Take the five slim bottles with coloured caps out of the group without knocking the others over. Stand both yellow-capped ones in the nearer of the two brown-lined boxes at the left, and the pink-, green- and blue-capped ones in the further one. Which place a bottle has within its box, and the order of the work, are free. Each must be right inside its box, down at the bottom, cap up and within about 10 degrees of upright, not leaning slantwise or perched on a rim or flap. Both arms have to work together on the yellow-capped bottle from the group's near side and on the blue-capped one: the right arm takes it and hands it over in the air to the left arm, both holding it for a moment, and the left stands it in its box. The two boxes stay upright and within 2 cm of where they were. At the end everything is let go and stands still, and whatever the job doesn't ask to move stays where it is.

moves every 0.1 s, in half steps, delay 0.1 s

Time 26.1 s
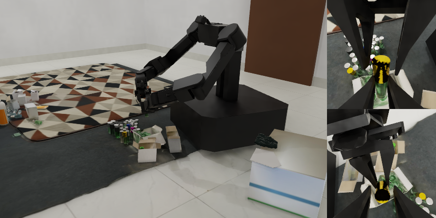C520 R471659689517568429402511487036e490612793 L471666689472555579594501533018e540601618

R495512515477498500513 L498504495517498506490
R487522519475500499513 L499502496521498506490
R489548526473498497507 L498504493521498506504
R492568529473494497500 L499504496521498507500
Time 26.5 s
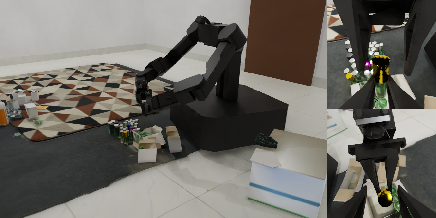C520 R472658688521551417403505478049e491613793 L471667689470542586594501533018e540603619

R489558524489502494500 L497504497512498502500
R489544507487498493500 L499506497512498502490
R494534494472490496500 L496496499519498507490
R485536499487498495500 L499504497512498502504
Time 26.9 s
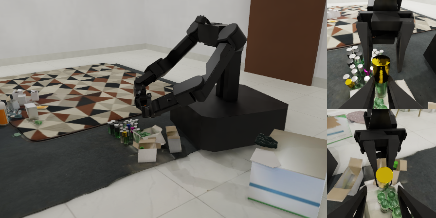C520 R471666690527534410404501472049e491615791 L471666688468529590594501533018e540605621

R487534500495500496500 L501508496508500501500
R495526496489498496500 L498500499509500503500
R500530489491498495500 L496500499508498503500
R501526492493498495500 L500500500508500503490
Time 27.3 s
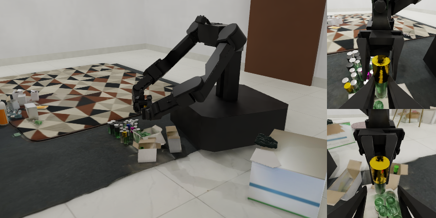C520 R471671687531523408405500468049e489614782 L471667688467520592594500533018e539606623

R494522500496500499500 L500502500506500502490
R496518501492502497500 L500502500508500503504
R501516498487500493500 L499498502509500503500
R506520496489500494500 L498502499508498503500
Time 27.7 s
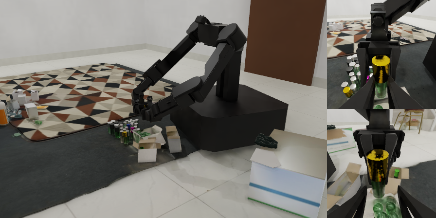C520 R471673686533513407406500467049e488614775 L471666688467514593594500533018e538607624

R501514498495500496486 L498502499508498503490
R501508504495500496486 L500500500506500502490
R495506507498502499494 L499500502502500501504
R498508506
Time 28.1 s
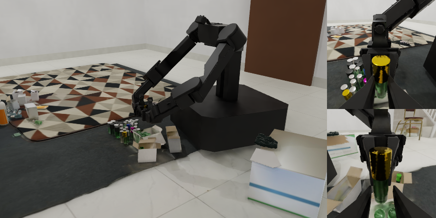C520 R472674685533508406406500466034e489614770 L471666689467510594594500533018e538608626

R501504504
R501504504 L498498499502500501490
R501502504
R501504504 L498500499500500500504
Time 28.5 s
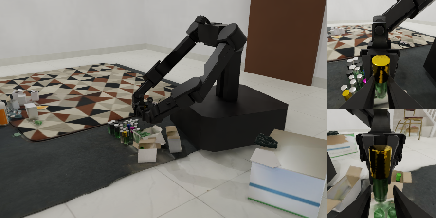C520 R472674685533509406406500467035e489614770 L471666689467509594594500533018e538608626

R499502504
R499502504
R499502504 L500498500500500500490
R501502504
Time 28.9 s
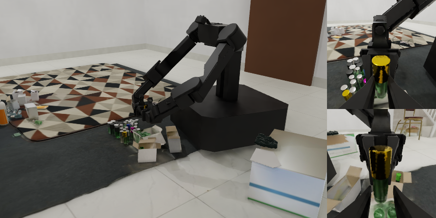C520 R472674685533509406406500467035e489614770 L471666689467509594594500533018e538608626

L500498500500500500504
hold
hold
L500498500502500501490
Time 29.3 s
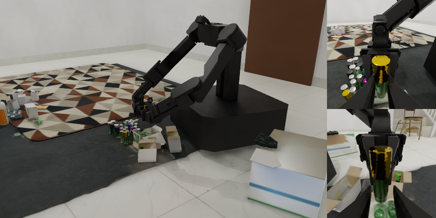C520 R472674685533509406406500467035e489614770 L471666689467509594594500533018e538608626

hold
L500500500500500500504
hold
hold
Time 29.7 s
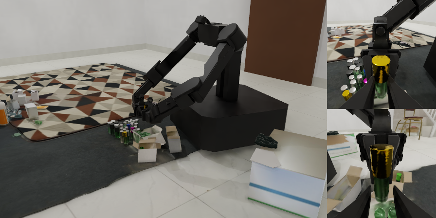C520 R472674685533509406406500467035e489615770 L471666689467509594594500533018e538608626

R497500501500500500476 L500500500500500500490
R499500502500500500476
R497500501500500500488 L500500500500500500504
R497500501500500500493
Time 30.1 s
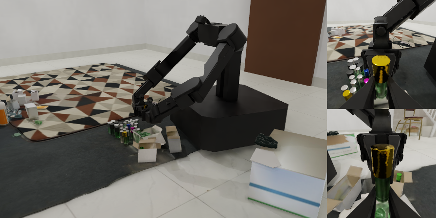C520 R472674685533509406406500467018e489615770 L471666689466509594594501534018e538608626

R498500499500500500493
R498498499500500500493
R497500501504500501490 L500500500496500499532
R497500501506500502504 L500500500492500497532
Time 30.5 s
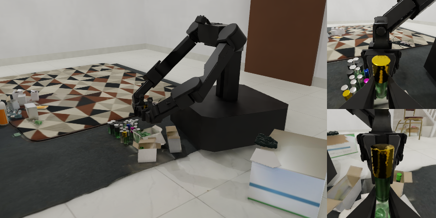C520 R472675685533509406406500467018e489614771 L471667689466510594594500534023e538608626

R496496505511500504500 L498490499488500498521
R497494503517500506490 L500484500480500495500
R499486504518500509490 L501472492475500493500
R503488503520498509504 L498462493474502495500
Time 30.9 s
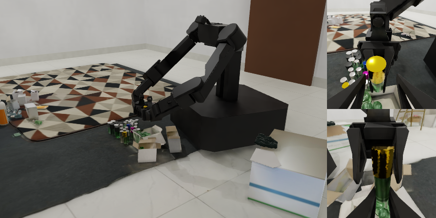C520 R471676686532523408406501467018e488614774 L472669689467525591594498535049e539607623

R506486500509498505500 L492458497487504502500
R503486497507498505490 L492462499487502500500
R504494501513498505490 L496476494480500495500
R503492503513500505504 L498470489481502500500
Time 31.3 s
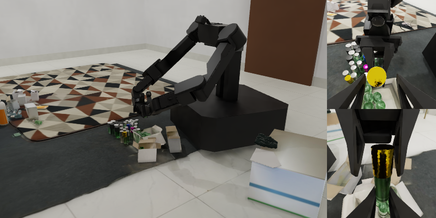C520 R471676687532535412406500466018e488613779 L472666688470539587594498534049e542603618

R501492503509500503500 L493470491489500500500
R503490503513498505490 L492472493484500498500
R501492504523500508490 L497484490472500494500
R499484502518500509504 L497480490476502496500
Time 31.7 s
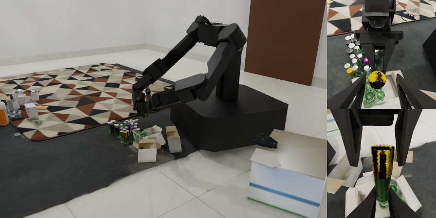C520 R470676689530548417406501467018e488613782 L473664686471553580594498535049e542601615

R504486501513498507500 L498482495480504497500
R506490500509498505490 L499492496484502498487
R504492501 L501490498490502499487
R504494501502500501504 L501492498496502501493
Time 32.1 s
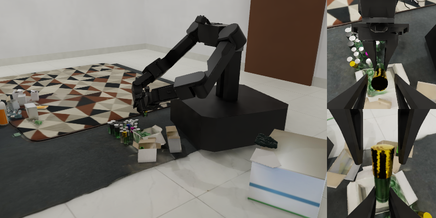C520 R470675689528557423406500466018e488613784 L472663685474563573594499534039e541598614

R502496501 L495490496
R503494499498498499490 L498492495
R503496499 L498494495
R499498502502500501504 L498494495
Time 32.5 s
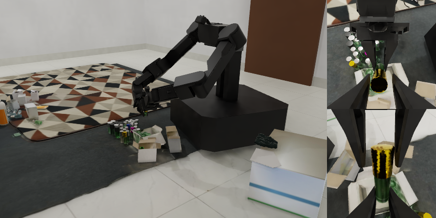C520 R471675689528557423406501466018e488613784 L473662685474564573594500534035e541597614

L498494495
R501494498497500501490 L499496497
hold
R502500501500500500504
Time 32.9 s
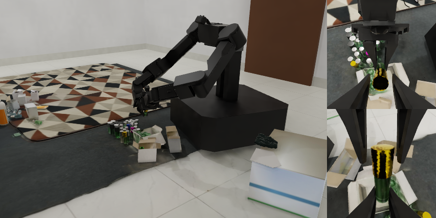C520 R470674689528558423406500466018e488613784 L472662685474564572594500533035e541597614

hold
R500502500500500500490
hold
R500500500500500500504
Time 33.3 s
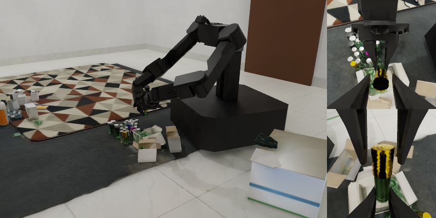C520 R471674689528558423406500466018e488613784 L472662685474564572594500533035e541597614

L500500500500500500475
L498500499500500500475
R499500502500500500490 L500500500500500500489
L498500499500500500493
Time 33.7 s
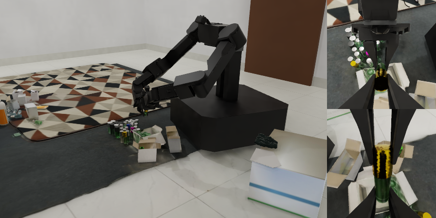C520 R471674689528558423406500466018e488613784 L472662685474564572594501533018e541597614

R499500502500500500504 L500500500500500500493
L498500499500500500493
hold
R499500502500500500490
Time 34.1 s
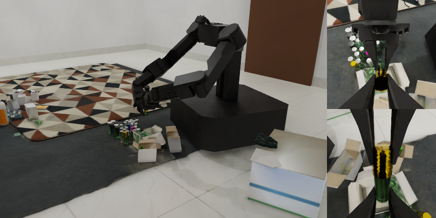C520 R471674689528558423406500466018e488613784 L472662685474564572594501533018e541597614

hold
R499502502500500500504
R496494511500500500533 L503508491
R493486521500500500532 L506514483
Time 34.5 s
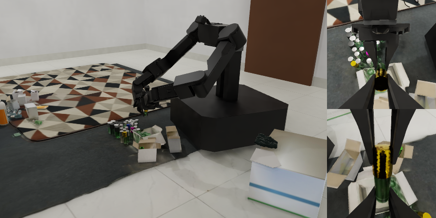C520 R471674690528558423406500466028e489613786 L472661685474564572595501533018e542596613

R482480532507508498521 L529522472491500495490
R478478532511516498500 L549530464484502492490
R479486524511522498500 L573520479479506493504
R486500516517526495500 L583508504477510492500
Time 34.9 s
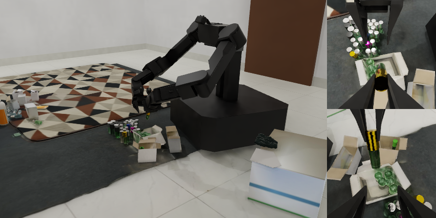C520 R466671697521563425403504475049e489612791 L477665677476572565594502533018e544595611

R499502502510514495500 L568498524491512495490
R499498496508514496500 L568504522489512494490
R485504501517526495500 L578510509478510490504
R498502499510516497500 L568506512488508492500
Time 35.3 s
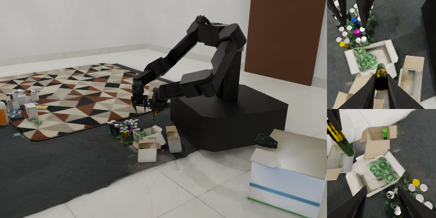C520 R462673699511571430401509493049e492614795 L488666677482582554596504527018e548593607

R500502500510516497500 L566506517489510494490
R488506504517526495500 L576510512482510491490
R489504500517528493500 L591512513481512489504
R490504499517528493500 L587516512483512490500
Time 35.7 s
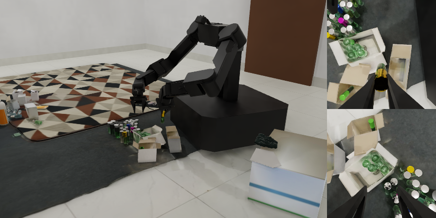C520 R458675703499581441402511517049e495617796 L501667676489591539598503521018e552593604

R493502491515526493485 L564528517490510492490
R497500484515526493485 L544542514496506494490
R500500477515526493493 L530544511498502495504
R502500475515524493500 L525542507
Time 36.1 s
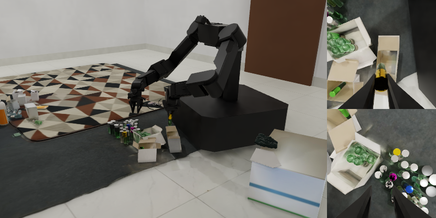C520 R453677708491589455408511539033e496618795 L509671676492594533599502517018e553594604

R499504478515526495500 L516534508501500496490
R496504482515528495500 L511530506
R499510480516526491500 L509526505499500496504
R495514479516526491500 L509526505
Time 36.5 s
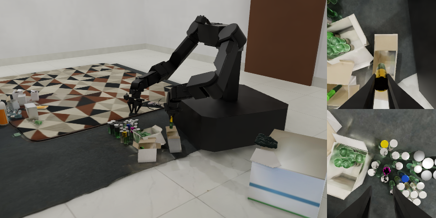C520 R450679710486595471420507560033e497621790 L510676677493594533599502516018e554596605

R488526485517528493500 L511524506501500496490
R481532489519528494500 L513524507
R490546486513518494500 L513522505501498496504
R499550480506506496500 L511520506
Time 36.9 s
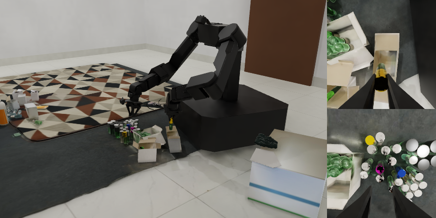C520 R447686711485598487435501576033e497623781 L510678676493594533599502517018e553597606

R505550487506504496500 L510518508501500498490
R505532487 L511516506
R507522479 L512516508501500496504
R504520476 L513518507
